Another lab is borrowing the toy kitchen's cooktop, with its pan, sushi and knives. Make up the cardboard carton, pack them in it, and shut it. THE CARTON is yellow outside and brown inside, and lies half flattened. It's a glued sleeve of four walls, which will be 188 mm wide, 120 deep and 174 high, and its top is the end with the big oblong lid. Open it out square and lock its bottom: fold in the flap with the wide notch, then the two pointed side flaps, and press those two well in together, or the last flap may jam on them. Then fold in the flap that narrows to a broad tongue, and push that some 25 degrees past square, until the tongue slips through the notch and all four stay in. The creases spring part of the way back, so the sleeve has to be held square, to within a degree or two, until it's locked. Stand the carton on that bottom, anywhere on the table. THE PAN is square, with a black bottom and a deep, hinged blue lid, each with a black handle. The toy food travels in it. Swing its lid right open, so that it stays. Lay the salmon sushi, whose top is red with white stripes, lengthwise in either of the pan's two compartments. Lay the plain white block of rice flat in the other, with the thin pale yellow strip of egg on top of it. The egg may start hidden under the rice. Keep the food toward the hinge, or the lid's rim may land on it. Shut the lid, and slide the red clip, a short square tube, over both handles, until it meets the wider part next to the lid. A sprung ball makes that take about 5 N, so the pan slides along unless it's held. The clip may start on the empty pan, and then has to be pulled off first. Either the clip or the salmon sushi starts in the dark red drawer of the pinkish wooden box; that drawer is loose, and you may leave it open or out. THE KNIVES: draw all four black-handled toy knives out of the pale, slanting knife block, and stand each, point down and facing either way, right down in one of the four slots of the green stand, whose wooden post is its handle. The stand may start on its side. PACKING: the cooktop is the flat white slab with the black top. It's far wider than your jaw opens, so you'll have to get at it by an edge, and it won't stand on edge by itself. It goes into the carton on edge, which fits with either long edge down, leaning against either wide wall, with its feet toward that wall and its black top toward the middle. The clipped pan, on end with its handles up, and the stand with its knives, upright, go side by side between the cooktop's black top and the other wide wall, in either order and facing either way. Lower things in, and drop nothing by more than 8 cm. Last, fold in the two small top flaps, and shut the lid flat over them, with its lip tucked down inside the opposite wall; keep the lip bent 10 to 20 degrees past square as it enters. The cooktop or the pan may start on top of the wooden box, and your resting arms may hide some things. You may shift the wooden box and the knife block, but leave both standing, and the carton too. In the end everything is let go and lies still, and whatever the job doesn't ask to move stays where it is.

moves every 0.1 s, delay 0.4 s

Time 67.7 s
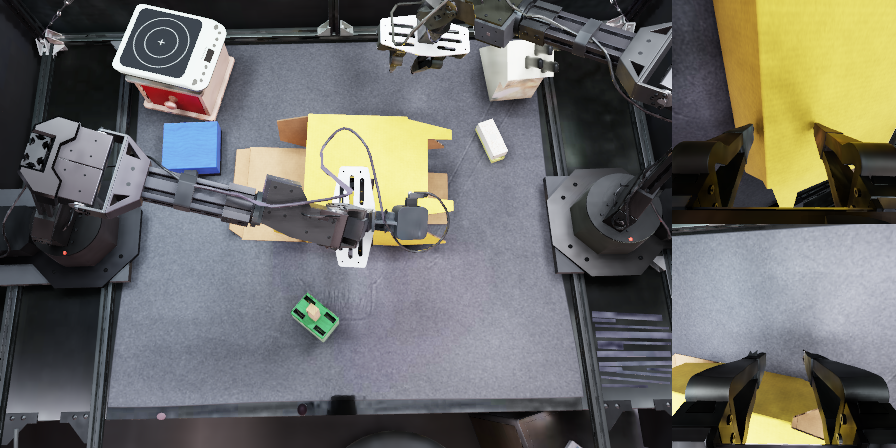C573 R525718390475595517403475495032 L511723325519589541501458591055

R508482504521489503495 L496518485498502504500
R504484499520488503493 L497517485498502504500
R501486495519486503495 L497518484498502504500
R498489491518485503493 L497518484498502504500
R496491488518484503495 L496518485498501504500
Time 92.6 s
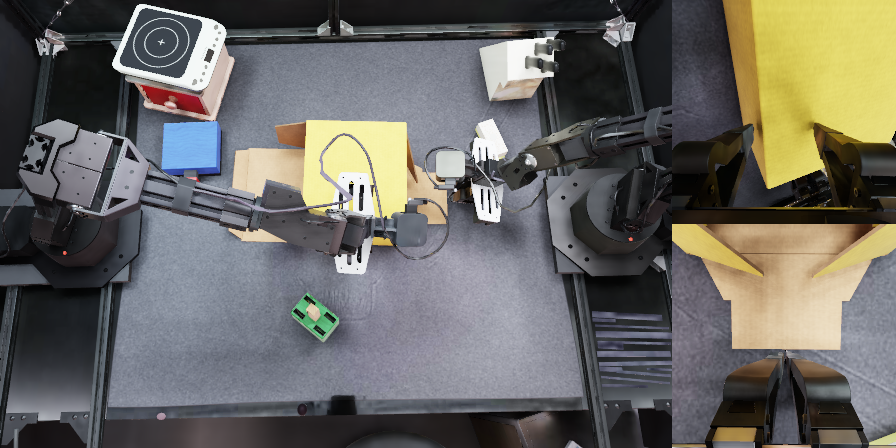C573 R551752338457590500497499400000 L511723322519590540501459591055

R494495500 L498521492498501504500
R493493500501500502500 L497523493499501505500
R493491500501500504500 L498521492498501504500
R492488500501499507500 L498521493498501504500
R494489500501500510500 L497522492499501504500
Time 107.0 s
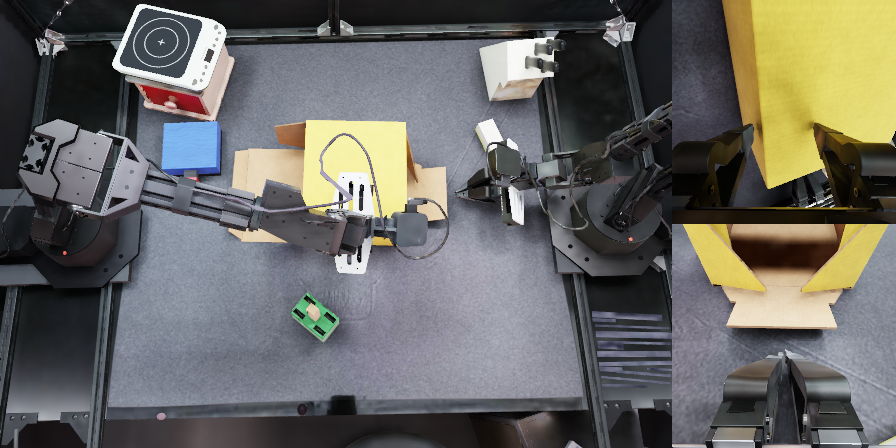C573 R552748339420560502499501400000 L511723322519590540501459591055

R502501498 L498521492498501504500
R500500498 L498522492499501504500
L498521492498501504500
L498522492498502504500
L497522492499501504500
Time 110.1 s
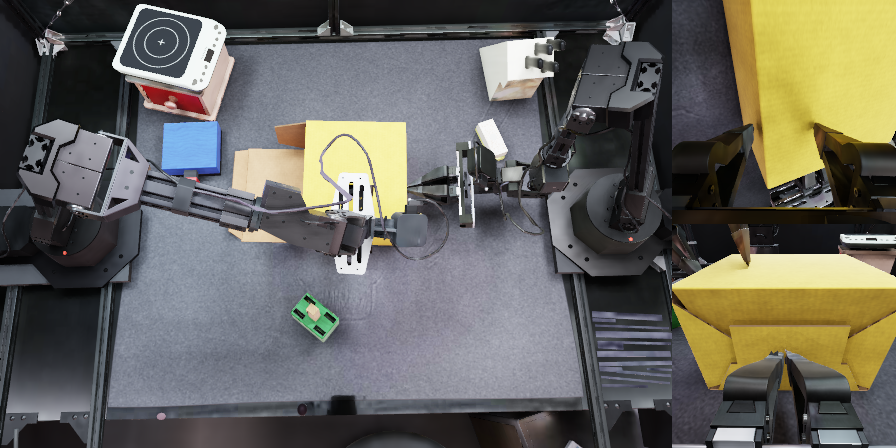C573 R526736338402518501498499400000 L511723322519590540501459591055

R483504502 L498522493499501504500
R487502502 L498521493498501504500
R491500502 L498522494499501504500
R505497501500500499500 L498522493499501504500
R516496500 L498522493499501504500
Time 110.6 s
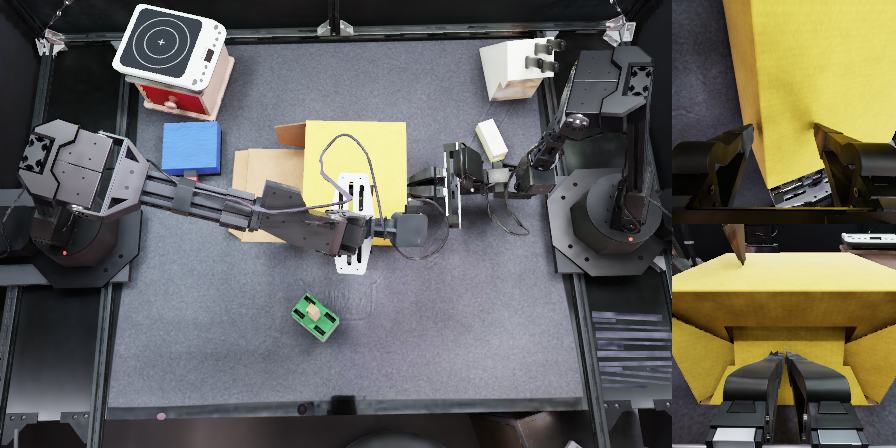C573 R521737338402518501498499400000 L511723322519590540501459591055

R525493500500500498500 L498523493499501505500
R529491501501500498500 L498522493499502504500
R527490501501500498500 L498521493498501504500
R523491501 L498522493499501504500
R519493501501501499500 L497522493499501504500
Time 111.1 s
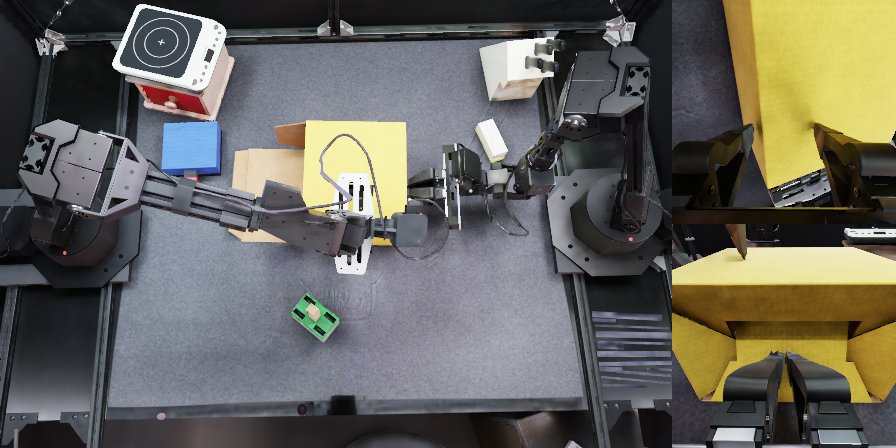C573 R522738337402520501499498400000 L511723322519590540501459591055

R512495501 L498522493499501504500
R510495501 L497522493499501505500
R510495501502500500500 L498522493499501504500
R510495502 L498522493499501504500
R509494502501500500500 L498521492498502504500
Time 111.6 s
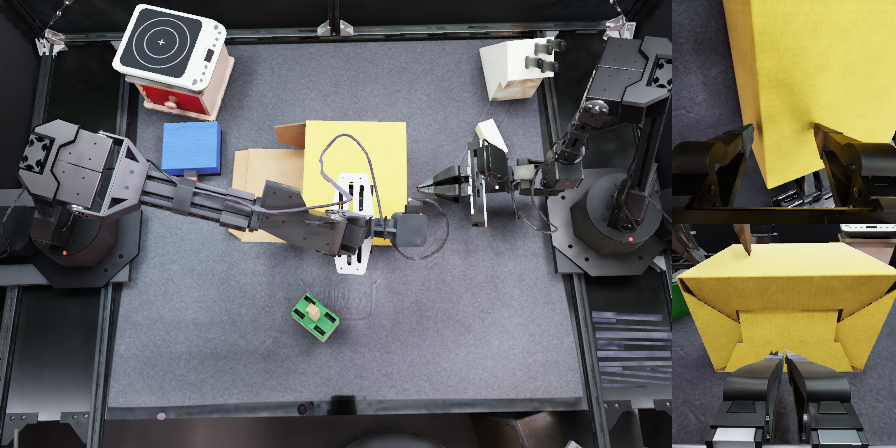C573 R533737337403524501498497400000 L511723322519590540501459591055

R509495502 L498521493499502504500
R509495501501500499500 L498522493498501504500
R508497500 L498522493498501504500
R504496501 L498522494499501504500
R503497501 L498521492498501504500
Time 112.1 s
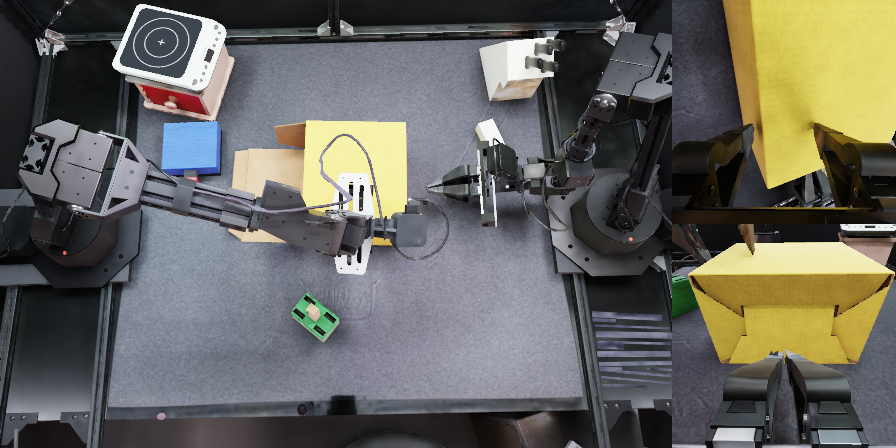C573 R537736337403525501499498400000 L511723322519590540501459591055

R501498502 L497522493499501505500
R501498502 L498522493499501504500
R501499502 L498522492498501504500
R501498502 L498522493498501504500
R501498502 L498522493499501504500
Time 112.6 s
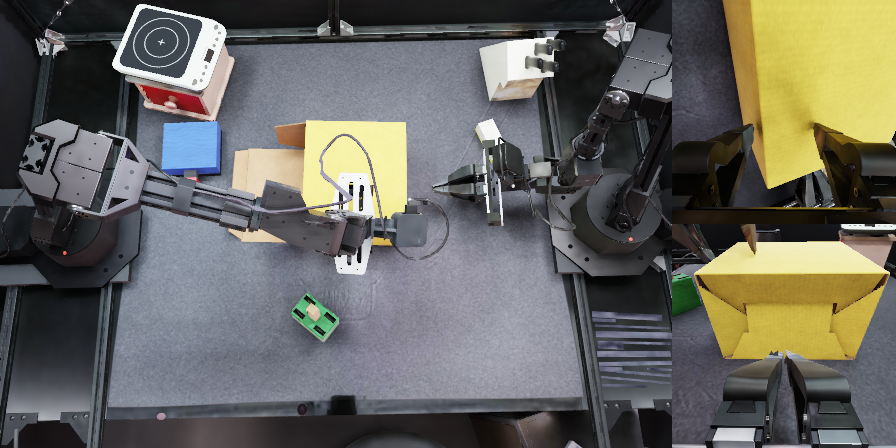C573 R539735337404526500499498400000 L511723322519590540501459591055

L498522493499501505500
L498521492498501504500
L497522493499501504500
L497522493499501505500
R510500499499502499500 L498513495499501503500
R520500498499503497500 L499505497499501502500
R521494493505500494500 L499497496499501501500
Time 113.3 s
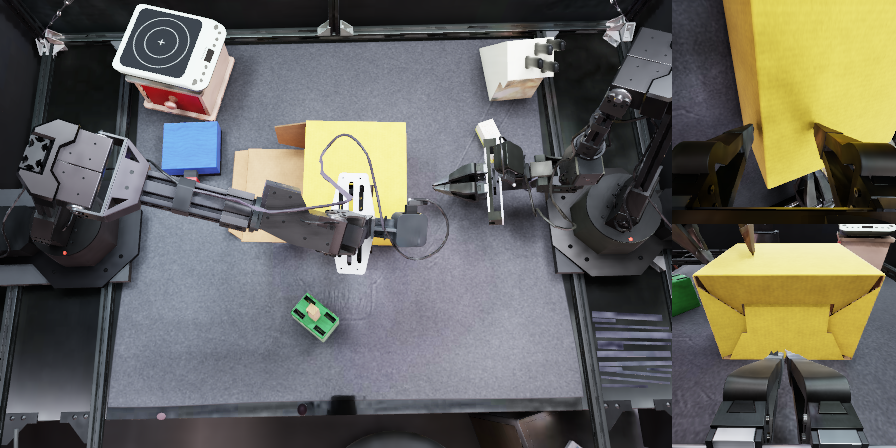C573 R539735338403526501499499400000 L511723322519590540501459591055

R517488486511496491500 L499490495
R507482477515491492500 L499483493
R499480472515489493500 L501475491
R492474468512488492500 L505458491501502494500
R487469466509488491500 L506444492501504489500
R489461468504491488500 L496438487505511489500
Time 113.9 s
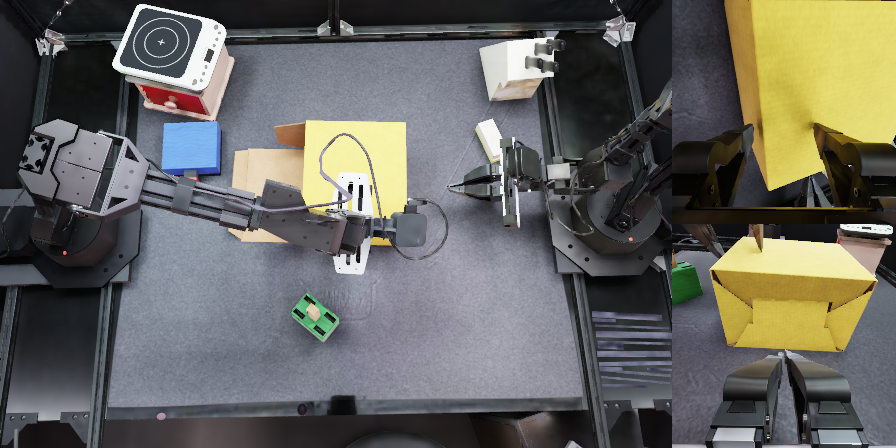C573 R545731335405532502500508400000 L509723321517590539502460592054

R495456468500494484500 L487440482508517492500
R505456476498498482500 L478458478511520498500
R512457481496500481500 L476475479513520502500
R510471488495501487500 L483487485510514502500
R511475491495502487500 L485491487510513502495
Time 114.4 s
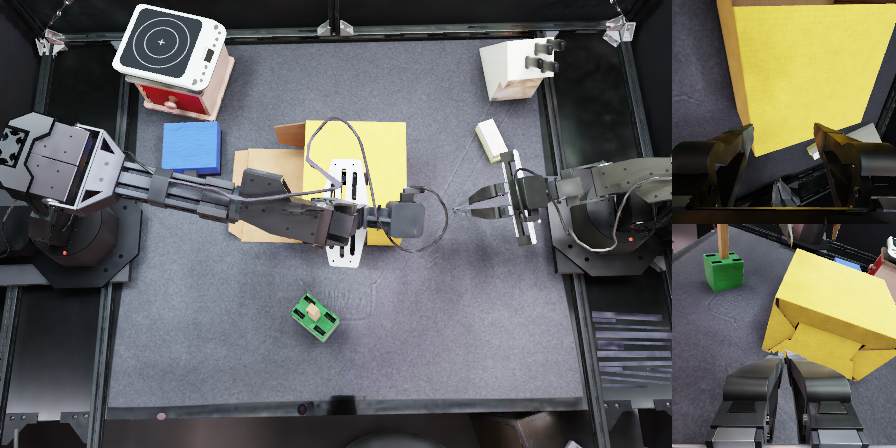C573 R545720321411545493520523405000 L508707321524588541503457590054

R514475493496503484500 L483493487512515503495
R516472493496503481500 L481493487515518505500
R516474493497503480500 L481492486515519505500
R515477494497503479500 L482493490516518505500
R514478494498503478500 L483494493516518505500
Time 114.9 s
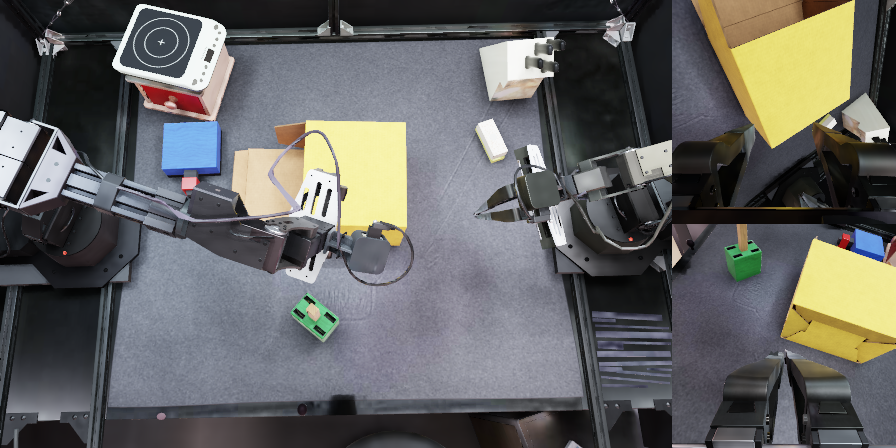C573 R552708316425565492524515404000 L499700316530582548524444580051

R513480495498504478500 L484494498517517506500
R512480495498504479500 L485494499517516506500
R512481494498503479500 L487495503518516506500
R511482495499503478500 L489495505518515507500
R506487496499502486500 L491496507518514507495
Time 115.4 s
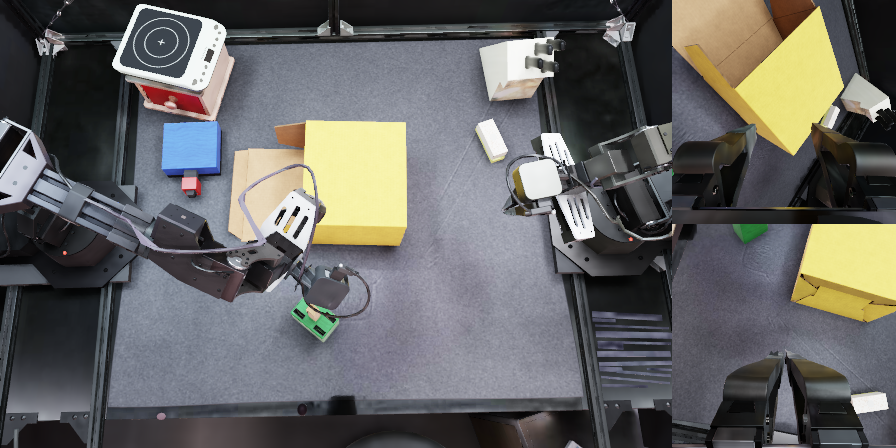C573 R561701315448585494522506403000 L489700313535574558548433556050

R500490498499502493500 L492496507519514507495
R496493498 L494495507519514507500
R495494498 L496496508519513508500
R495494497 L497496507519513508500
R495494498 L497497508520512509500
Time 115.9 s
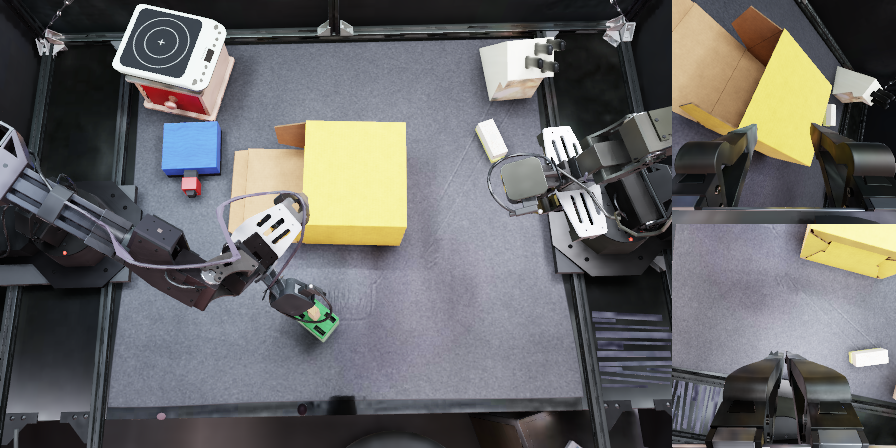C573 R568696314474596495521501402000 L482700318539563568566430527047

R496495498 L498497507520512509500
R497497498 L498498507520511509500
L499498505519511510495
L499499505520511510495
L499500504520511511500
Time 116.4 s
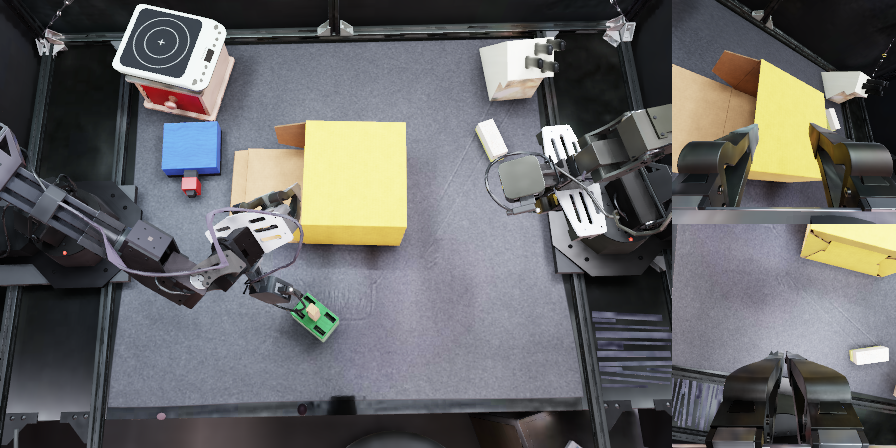C573 R567695314475597495520500402000 L479700324543549576578437497045

L499501504520511511500
L500502503519511511500
L501504502519510512500
L501506501520510512500
L501508502520510513500
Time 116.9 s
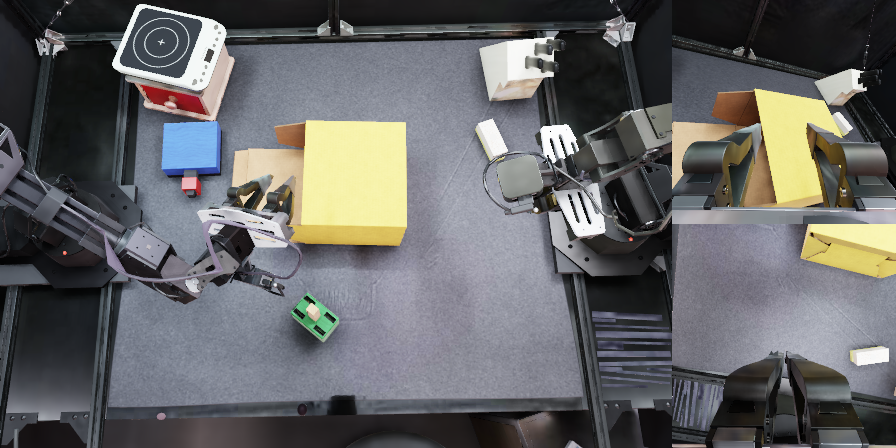C573 R567694313475597495519500402000 L476701330547535581585456470041

L501508501520510514500
L501508501520509514500
L502509500520509513495
L502510500520509514495
L502510500520509514500
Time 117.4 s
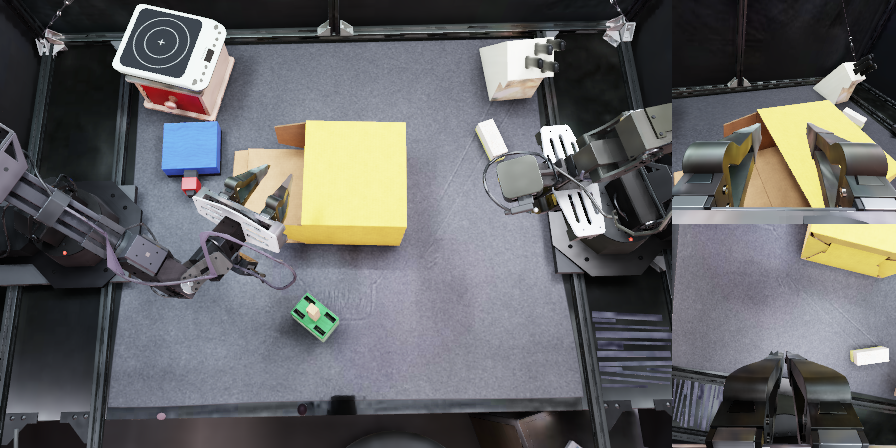C573 R567694313475597495519500402000 L475703334553523582585482450041

L502510499520509514500
L501511498520509514500
L502511497520509515500
L502511497520509514500
L502511498520509514500
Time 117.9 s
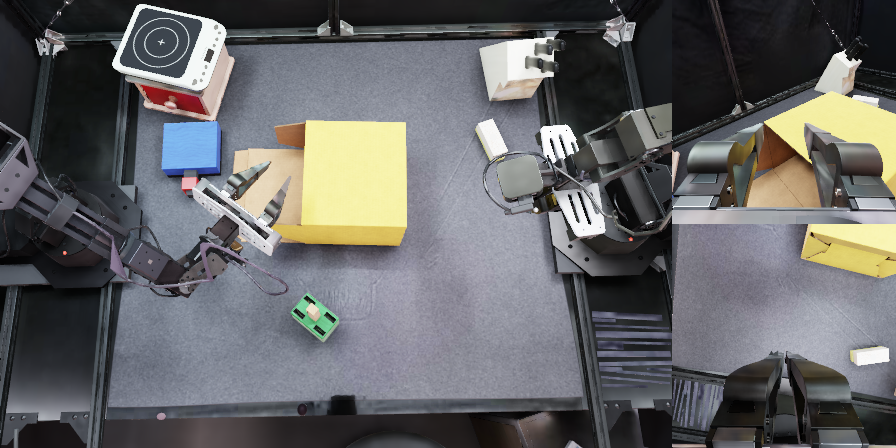C573 R567694313475597495519500402000 L474706336559513580579514440036

L502511498520509514500
L502512497520509515500
L502512496520509515500
L502511496520509514500
L502512496520509514500
